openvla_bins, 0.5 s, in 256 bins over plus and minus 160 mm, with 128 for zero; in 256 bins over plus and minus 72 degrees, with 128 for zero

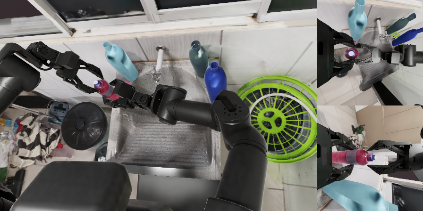R -229 -65 949, -79 -23 57, 39 -91 16, 60. L -238 -86 871, 60 35 72, -31 93 -19, 47. Camera 948, -22 -26 -94

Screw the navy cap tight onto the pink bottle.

128 128 128 128 128 128 115 128 128 128 128 128 128 124
